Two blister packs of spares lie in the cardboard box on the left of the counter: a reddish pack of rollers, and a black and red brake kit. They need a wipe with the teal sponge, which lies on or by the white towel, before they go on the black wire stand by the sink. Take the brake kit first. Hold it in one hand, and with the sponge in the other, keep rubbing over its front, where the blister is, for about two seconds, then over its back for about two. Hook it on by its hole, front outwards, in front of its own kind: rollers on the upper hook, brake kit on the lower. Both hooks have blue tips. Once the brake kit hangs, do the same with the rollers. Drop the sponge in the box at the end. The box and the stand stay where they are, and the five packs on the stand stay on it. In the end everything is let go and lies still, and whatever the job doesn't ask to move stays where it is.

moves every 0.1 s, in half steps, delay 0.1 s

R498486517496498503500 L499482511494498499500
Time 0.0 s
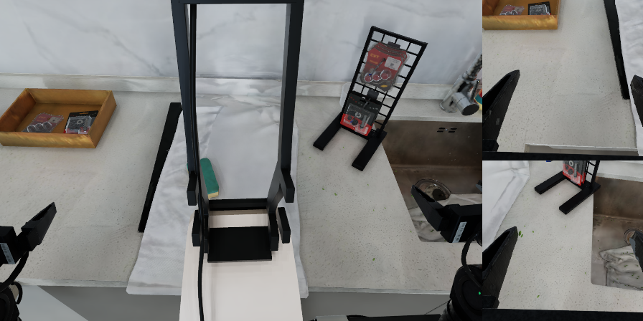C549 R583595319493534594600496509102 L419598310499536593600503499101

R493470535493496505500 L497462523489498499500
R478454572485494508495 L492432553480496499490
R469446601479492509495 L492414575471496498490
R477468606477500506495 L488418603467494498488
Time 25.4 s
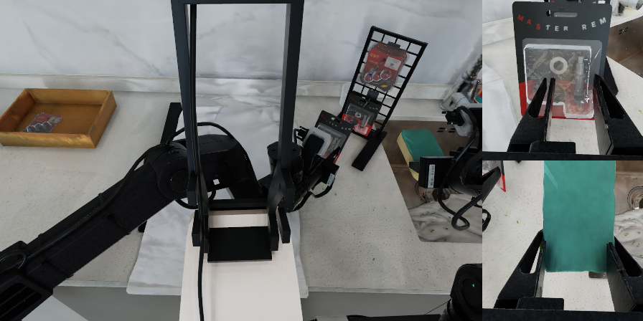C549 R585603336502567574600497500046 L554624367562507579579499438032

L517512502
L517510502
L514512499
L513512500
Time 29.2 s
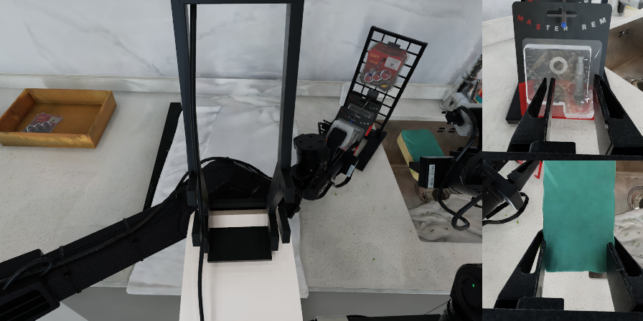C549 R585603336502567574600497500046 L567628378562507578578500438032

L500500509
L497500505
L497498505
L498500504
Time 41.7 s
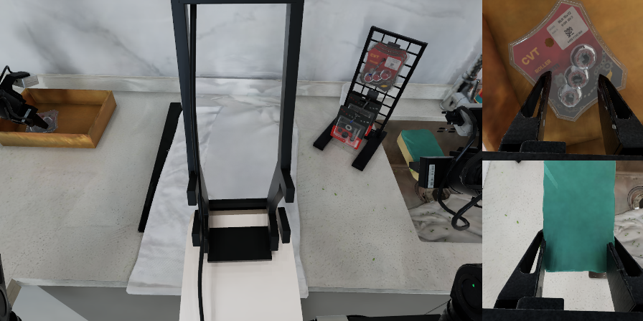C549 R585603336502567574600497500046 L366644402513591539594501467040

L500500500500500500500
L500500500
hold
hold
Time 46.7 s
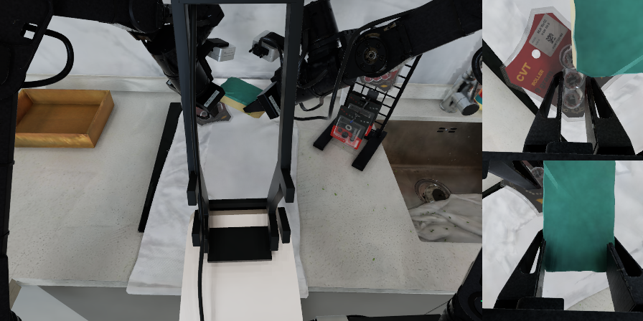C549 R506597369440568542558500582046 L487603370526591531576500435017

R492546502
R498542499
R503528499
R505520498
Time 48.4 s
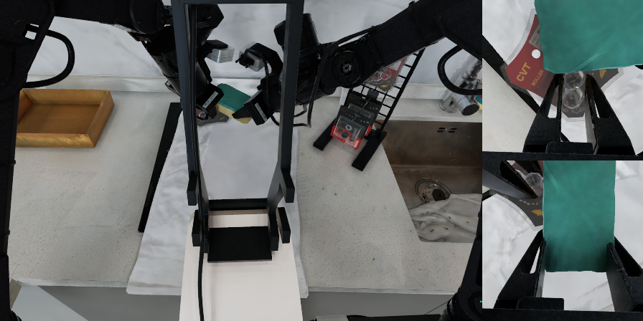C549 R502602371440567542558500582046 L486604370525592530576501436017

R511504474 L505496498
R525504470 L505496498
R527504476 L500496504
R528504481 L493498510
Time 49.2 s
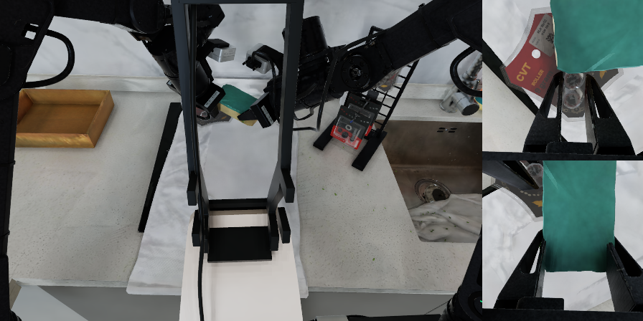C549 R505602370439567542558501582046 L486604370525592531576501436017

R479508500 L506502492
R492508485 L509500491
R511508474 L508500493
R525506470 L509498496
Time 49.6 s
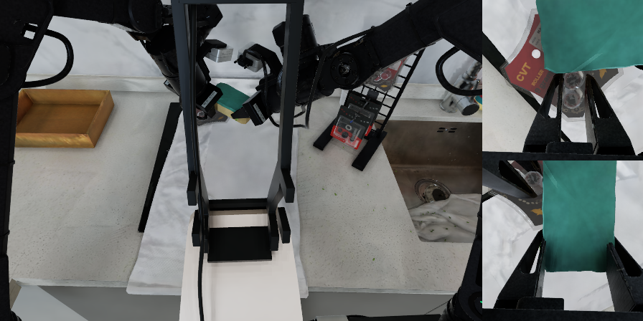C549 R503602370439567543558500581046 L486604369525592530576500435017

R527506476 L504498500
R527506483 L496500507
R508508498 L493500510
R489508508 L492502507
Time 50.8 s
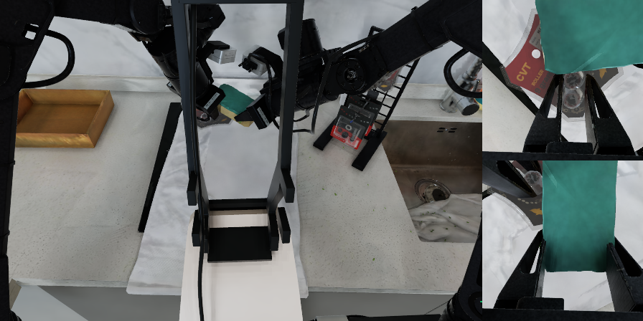C549 R506603368439567543558501581046 L488604368527592528575498434017

R585484439 L491500509
R589476439 L490502506
R560482455 L491508500
R531494471505500507490 L494512494
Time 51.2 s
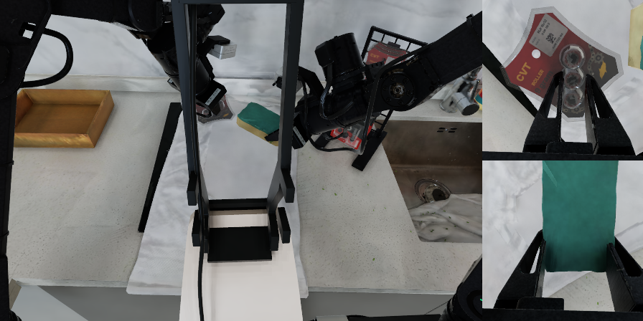C549 R523606355443573539558501582046 L487601371528590533576500435017

R496522482509500509490 L496516491495502504490
R482554483508500506490 L498514492495502504490
R461548497503498506490 L498510495
R446530512 L499508497
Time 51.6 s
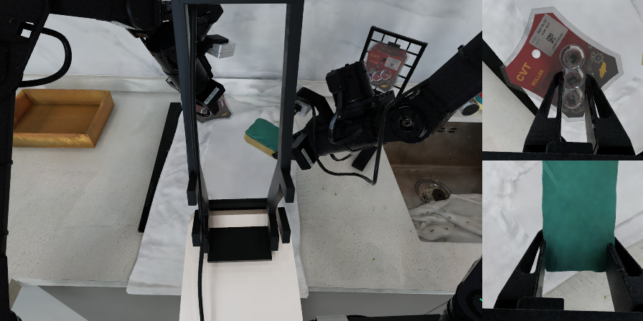C549 R522613352442570541558500582046 L487602370527591531576500435017

R418500543503498506490
R402482561505498507490
R414468551505498507490
R438462535505498507490
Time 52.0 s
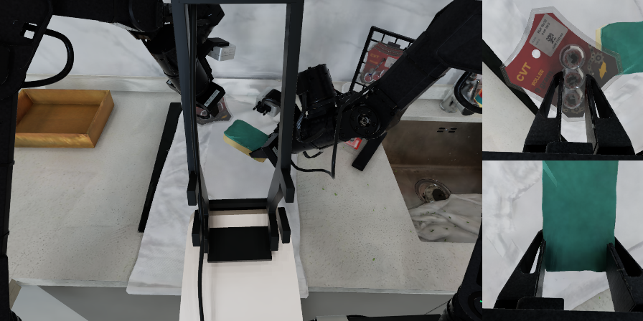C549 R509616361443571541558500582046 L487603370526591531576500435017

R464452517506498510490
R477442513507500513490
R485452508506500510490
R486456509508500511490
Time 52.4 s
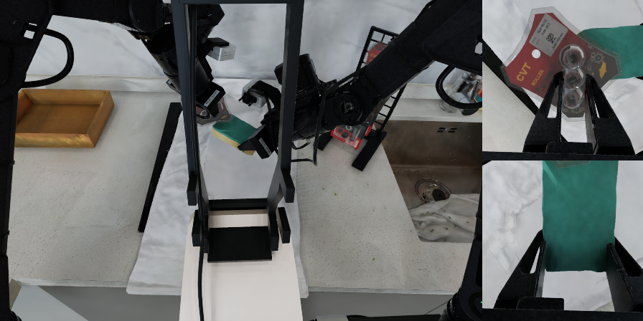C549 R506614362442571540557501582046 L487603370526591531576500435017

R487464507506498510490
R487466507506498510490
R487468507507500508490
R486468509507500508490
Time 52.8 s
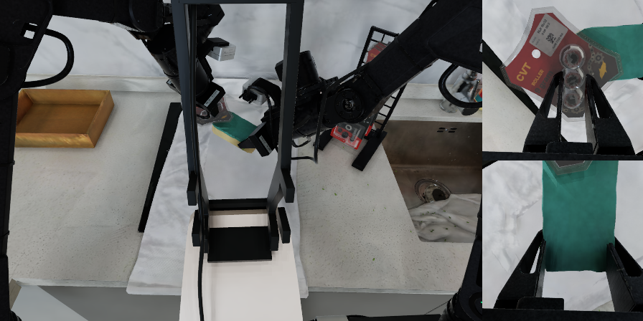C549 R506613362442571540557501582046 L487603370526591531576500435017

R490474506505500507490
R494484503
R497492501
R497496501
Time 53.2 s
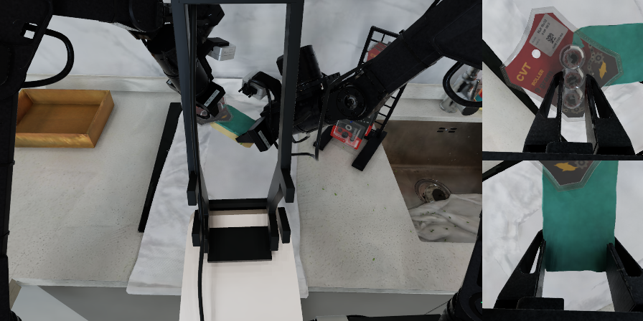C549 R505610362440569542557500582046 L487603370526591531576500435017

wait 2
R482496508
R465494515
R470494500
R485496481
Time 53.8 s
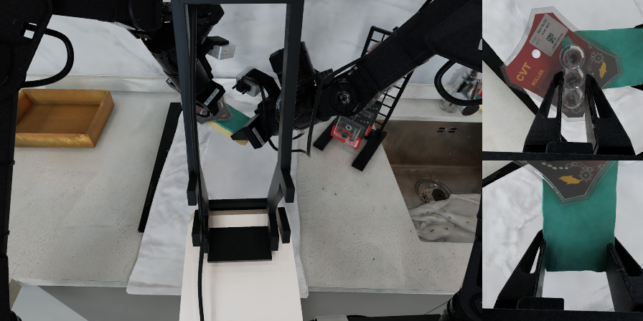C549 R501610364441569542558500581046 L487602370526591531576500435017

R511498472
R528496469
R537494486
R538492500
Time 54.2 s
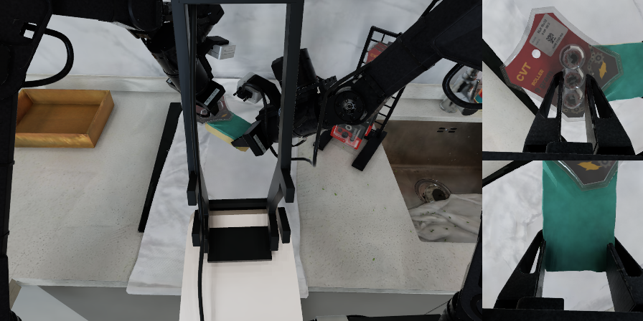C549 R504610358440569541557501582046 L487602370527591531576500435017

R514494521
R489494533
R468496535
R458496532
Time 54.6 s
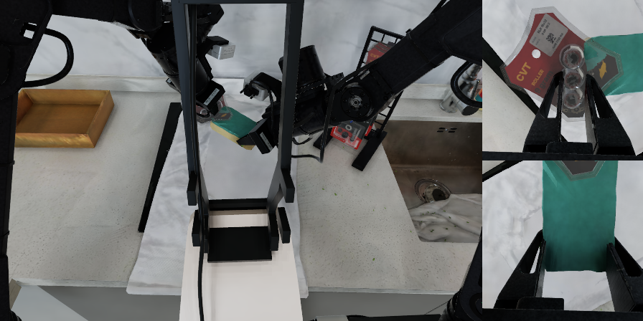C549 R504609362440569541557501582046 L487602370526591532576500435017

R473496508
R486496484
R510496473
R525494470
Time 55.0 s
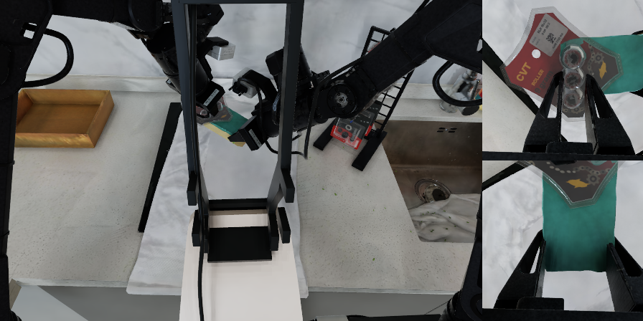C549 R502610361441569542558500582046 L487603370526591531576500435017

R534492487
R536490501
R514492521
R491494534
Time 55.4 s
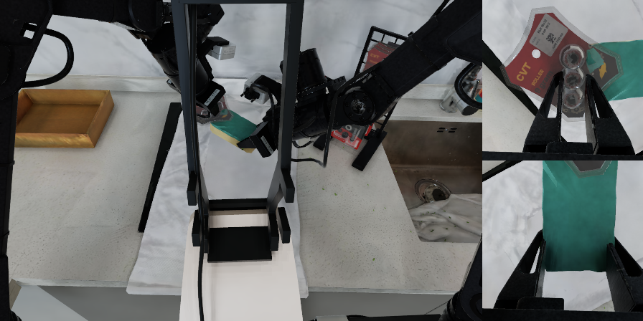C549 R506609359440569540557501582046 L487603370527591531576500435017

R470494536
R460496533
R472496510
R485496485
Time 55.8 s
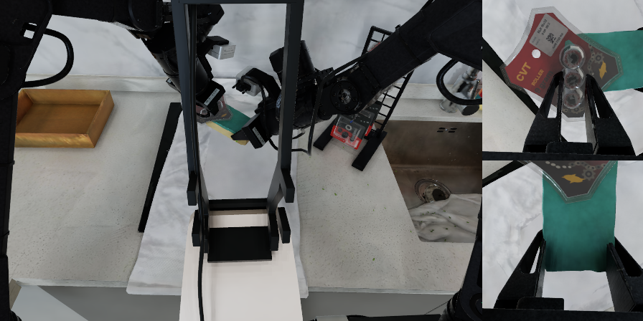C549 R501609363441569542558500582046 L487603370526591531576500435017

R510494473
R525494470
R552496466
R571502461500500500490
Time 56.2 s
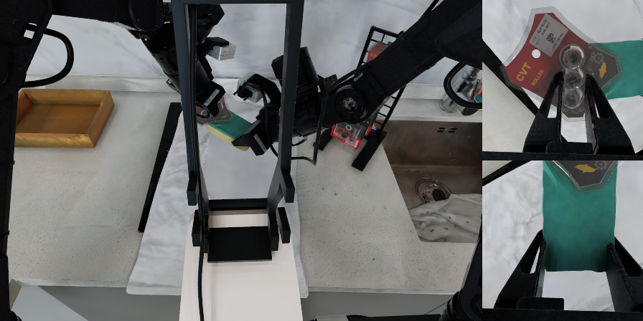C549 R505610357440569541557501582046 L487603370527591530576500435017

R601502454501504498490
R621504451499508497490
R636490471499524497490
R641472491501536498490
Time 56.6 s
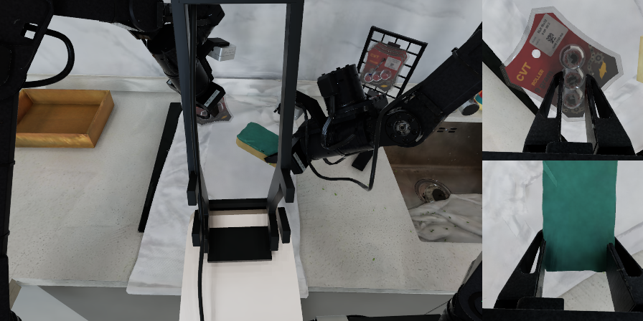C549 R525611348443570543561502579046 L487603370526592530576500435017

R642464497503544499490 L523496499511508497490
R646466494504550497490 L548494496522514496490
R645472482505554496490 L589490486538528493490
R645476475506556497490 L616482483551538489490
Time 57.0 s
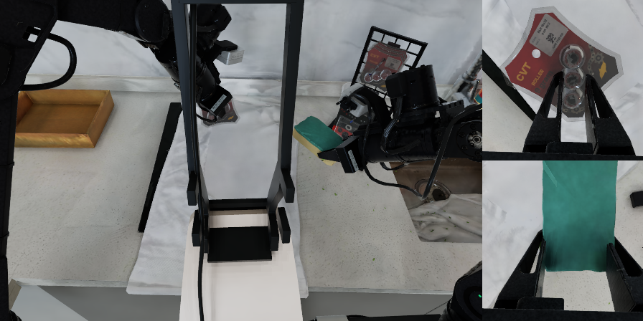C549 R548606348457570557580501560046 L493603370529587539571507430017

R642482463506560497490 L628484477555544486490
R643488456506566494490 L626486477557544487490
R626492456507564495490 L625490478557542487490
R610494459507560495490 L627496475556542489490
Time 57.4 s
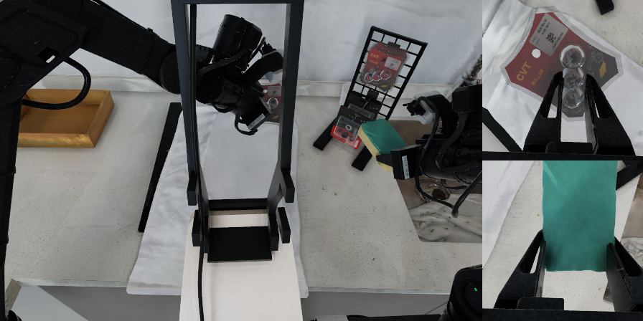C549 R578603341489569572599498517046 L520599368553560560547538420017

R576498468506544494490 L629496476556542489490
R553498476503532495490 L630492477556542489490
R524502485499514497490 L618494479550538488490
R511504492498506499490 L606490484543532487490
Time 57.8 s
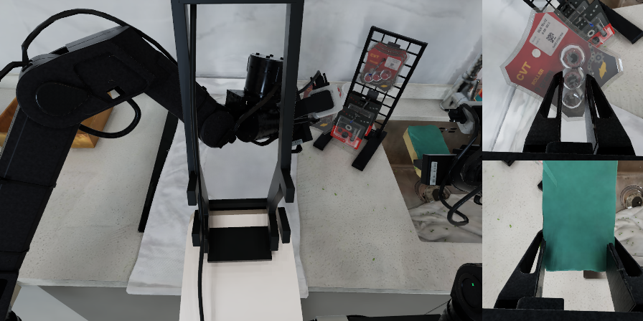C549 R589602337508567574600495495046 L545598364574533559526566430017

R505506496 L575490490530522491490
R505506496 L554488492520514492490
R506508494 L529486497512508495490
R503506495 L512486499505504496490
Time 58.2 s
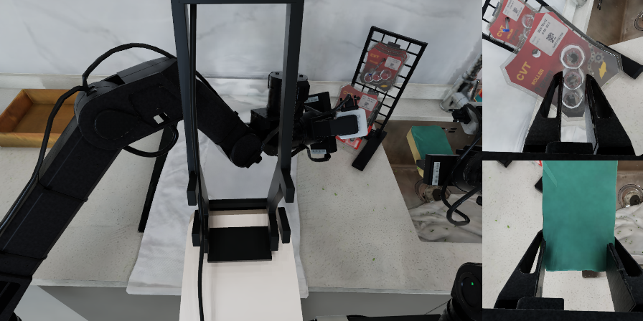C549 R589602337508567574600495494046 L556598363581522554521575438017

R502506496 L505490498
L503490499
L503490499
L503492499
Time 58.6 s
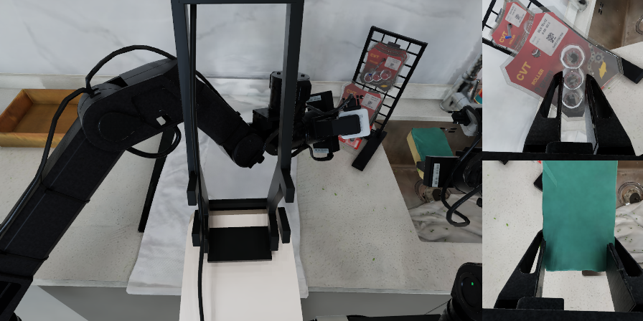C549 R589603336508567573600495494046 L556598363582522554521576438017

L501494498
L501496498
L501496498
L501496498
hold
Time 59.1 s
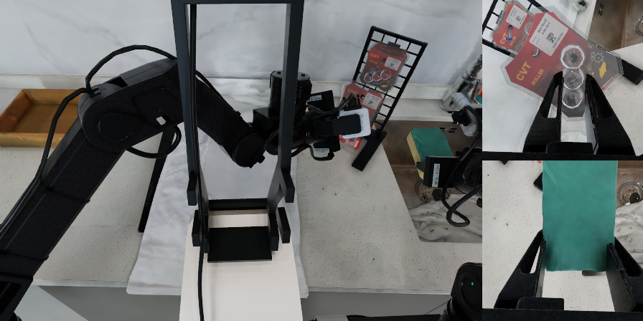C549 R589603336508567573600495494046 L556597362582521553521576438017

hold
hold
hold
hold
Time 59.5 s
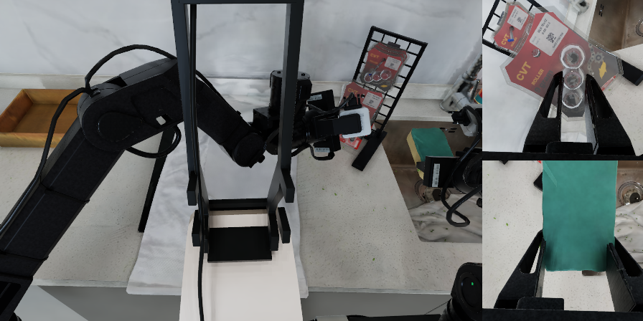C549 R589603336508567573600495494046 L556597362582521553521576438017

hold
L502484508
L507468517
L508468523
L507476524
L508492520
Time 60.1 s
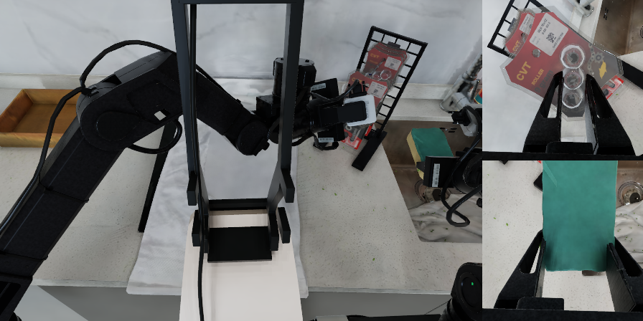C549 R589603336508567573600495494046 L558591365582520553522576438017

L505502516499498502490
L504512514
L506516514
L505516516
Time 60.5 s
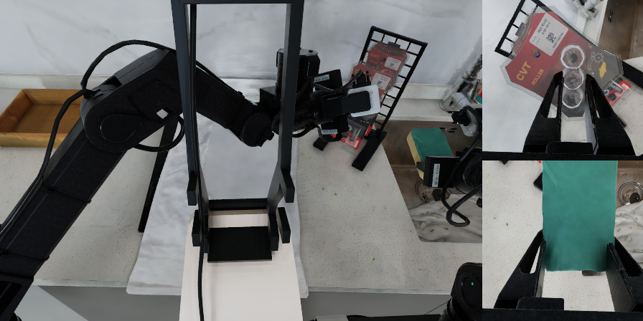C549 R589603336508567573600495494046 L559590368582520554522576439017

L504514514
L502512510
L502510505
L501510503
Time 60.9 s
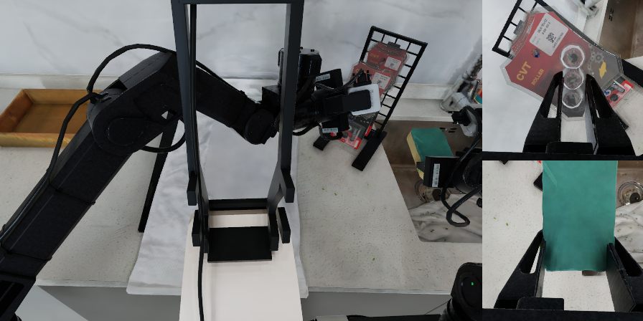C549 R589603336508567573600495494046 L560590369582520554522576439017

L499510502
L499510502
L499512502
L499510502
L499508502
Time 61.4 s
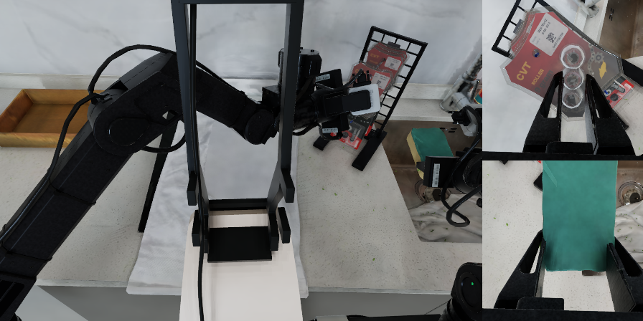C549 R589603336508567573600495494046 L560591369582520554522576438017

hold
hold
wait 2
L500498504
L502498510
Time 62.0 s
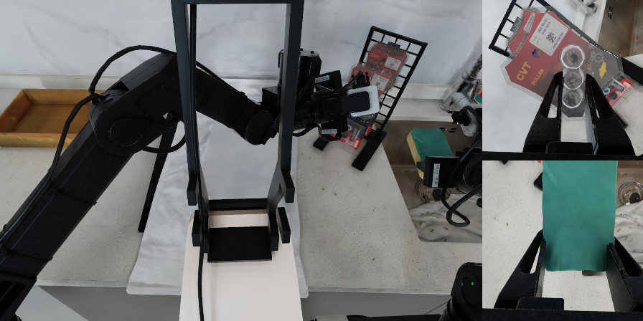C549 R589603336508567573600495494046 L560592370582521554521576438017

L503498515
L503500515
L502500510
L504502509
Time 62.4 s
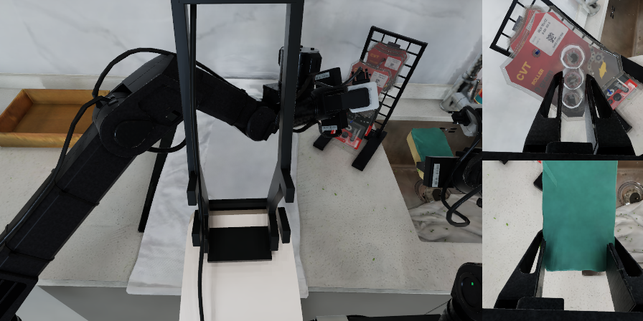C549 R589603336508567573600495494046 L560592372582521554522576438017

L508502511501500498490
L506502510
L506504510504498497490
L508504511506500497490
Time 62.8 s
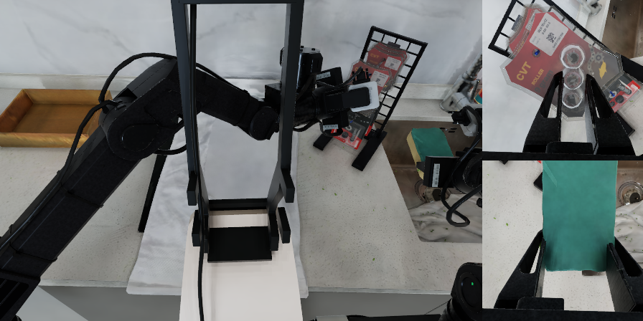C549 R589603336508567573600495494046 L561593374582520554522576439017

L508504511506500497490
L507502513505498496490
L510498512506498494490
L508498511506500494490
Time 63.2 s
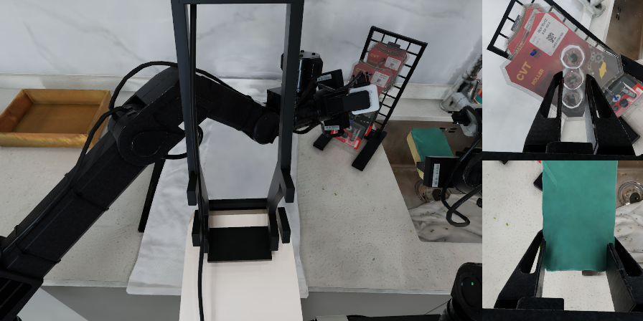C549 R589603336508567573600495494046 L563594376582515555524577442017

L508500511507500495490
L509498514507498495490
L507496513505498496490
L508496511505500496490
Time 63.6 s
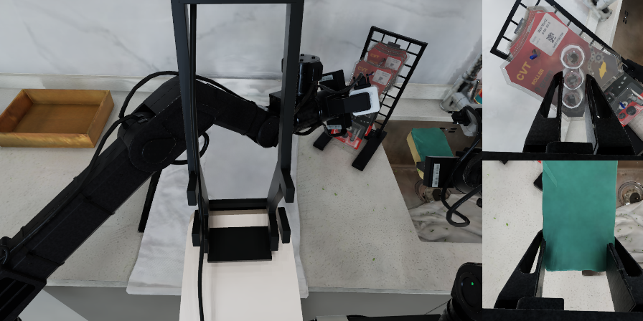C549 R589603336508567573600495494046 L565594377582511556527579444017

L509496514507500495490
L507500513506500497490
L508502511506500497490
L509498514507498495490
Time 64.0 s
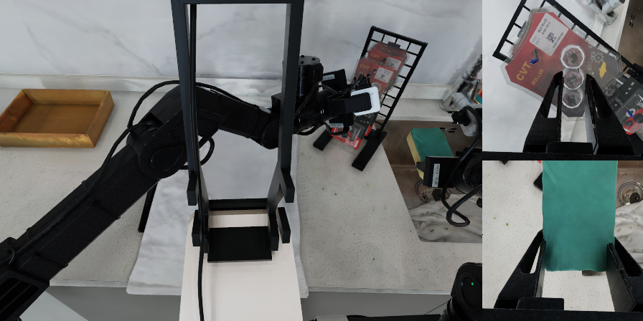C549 R589603336508567573600495494046 L566594380583507556529580447017

L508498511506498494490
L508500511505500496490
L507498513506500497490
L507496513506498497490
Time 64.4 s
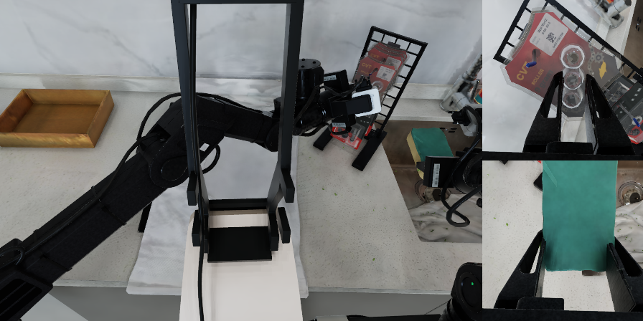C549 R589603336508567573600495494046 L568594382583502556531581451017

L503498506
hold
hold
hold
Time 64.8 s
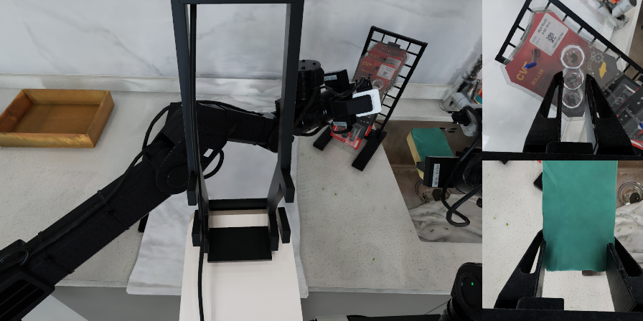C549 R589603336508567573600495494046 L568595383583501556532581452017

hold
L500498500500500500526
L500498500500500500526
L500500500500500500520
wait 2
